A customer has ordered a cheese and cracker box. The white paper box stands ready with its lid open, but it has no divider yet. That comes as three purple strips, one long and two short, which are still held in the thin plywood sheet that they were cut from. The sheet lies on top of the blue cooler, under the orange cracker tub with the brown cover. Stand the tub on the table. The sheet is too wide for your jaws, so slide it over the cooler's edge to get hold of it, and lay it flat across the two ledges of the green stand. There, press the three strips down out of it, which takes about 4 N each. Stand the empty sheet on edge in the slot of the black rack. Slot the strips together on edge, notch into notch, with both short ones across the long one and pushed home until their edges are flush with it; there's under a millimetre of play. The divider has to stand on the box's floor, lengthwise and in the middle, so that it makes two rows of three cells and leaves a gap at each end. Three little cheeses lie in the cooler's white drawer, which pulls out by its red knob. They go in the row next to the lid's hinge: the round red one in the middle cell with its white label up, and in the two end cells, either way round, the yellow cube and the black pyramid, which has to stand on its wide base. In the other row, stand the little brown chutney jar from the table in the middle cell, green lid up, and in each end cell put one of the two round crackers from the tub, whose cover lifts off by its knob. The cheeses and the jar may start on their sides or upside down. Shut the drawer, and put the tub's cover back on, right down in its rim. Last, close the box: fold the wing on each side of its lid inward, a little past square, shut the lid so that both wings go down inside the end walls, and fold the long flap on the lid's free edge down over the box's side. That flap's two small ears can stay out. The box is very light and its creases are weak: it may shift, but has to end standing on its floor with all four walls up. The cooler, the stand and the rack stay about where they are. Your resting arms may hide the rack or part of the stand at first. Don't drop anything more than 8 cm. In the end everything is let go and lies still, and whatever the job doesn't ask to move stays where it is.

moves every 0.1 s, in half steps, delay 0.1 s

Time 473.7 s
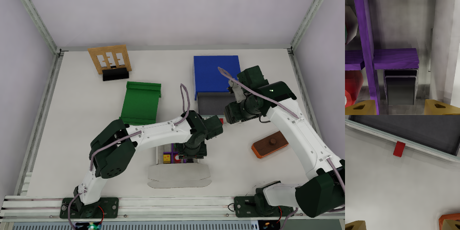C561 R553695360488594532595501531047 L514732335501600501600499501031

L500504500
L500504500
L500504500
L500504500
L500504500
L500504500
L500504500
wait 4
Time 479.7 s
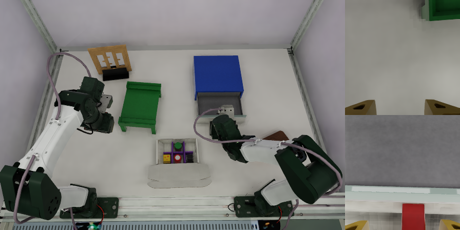C561 R546733373498564577600501503043 L437707354503598520599500484031

R506500499504504500500 L499486506512502497500
R506500499506504501500 L499486506512502497500
R507500500506504501500 L499486506512502497500
R506500499504504500500 L499486506512502497500
R506500499504504500500 L499486506512502497500
R506500499504504500500 L499488506511502498500
R506500499506504501500 L499494506506502499500
R506500499506504501500 L499500506
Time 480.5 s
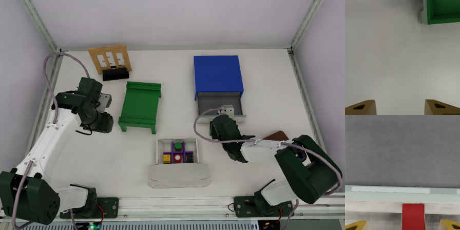C561 R546733373498564577600500502043 L437705354504597525599500483031

R506500499504504500500 L499502503
R504500500504504500500
R504498500506504501500
R504498500
hold
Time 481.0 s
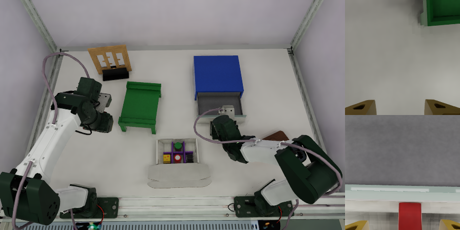C561 R546733373498563577600500502043 L437705355504597525599500483031

hold
hold
hold
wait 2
R498496501
R500498526
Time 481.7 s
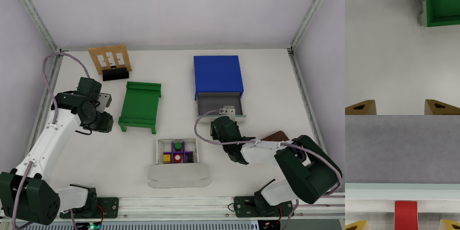C561 R547733373499562578600501500043 L437705355504597525598500483031

R500500549
R499500571
R494488589
R486478596505494504500
R486476598505492504500
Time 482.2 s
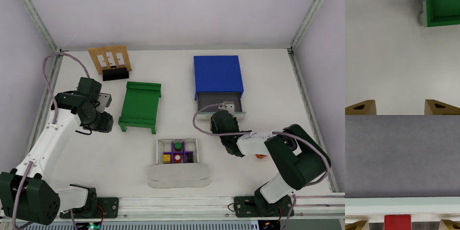C561 R548736381503564577600499497043 L437705355504597525598500483031

R486476596507490503500
R485478587507490503500
R486480572505490504500
R485480563505492504500
R488480557505492504500
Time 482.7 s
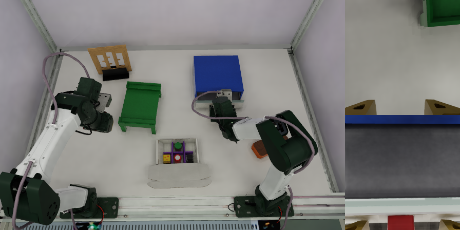C561 R547735394503563577600498498043 L437705355504597525598500483031

R489484551503492505500
R491486543503492505500
R492486540502492503500
R494486539502492503500
R493486542502494503500
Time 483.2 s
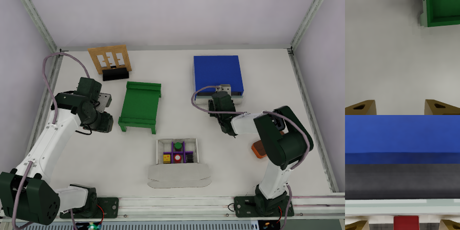C561 R547735399502563578600499498043 L437705355504597525598500483031

R495488541502494503500
R494488536502494503500
R495488529501494502500
R496488524501494502500
R495490522501494502500
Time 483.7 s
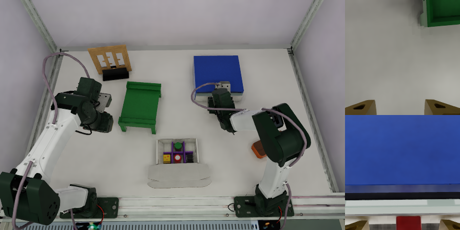C561 R547734401502562578600499498043 L437705355504597525598500483031

R497490521499494503500
R497490521499494503500
R497490521499494503500
R497492521501494502500
R495492519501494502500
R496492517
R498492515
R498492515
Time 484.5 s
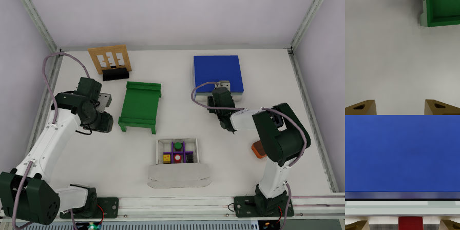C561 R546734402501563578600499499043 L437705355504597525598500483031

R498492515
R498492515
R498492515
R498490515
R498490515
R498488515
R498488515
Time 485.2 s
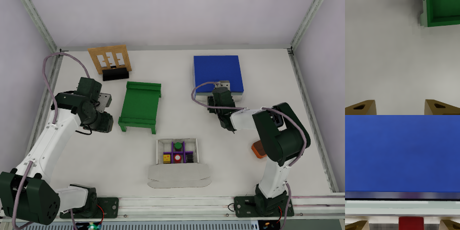C561 R546735402500563577600499500043 L437705355504597525598500483031

R497484488
R499480461
R499450442
R499422426
R508392429496496500500
R524392424483494496500
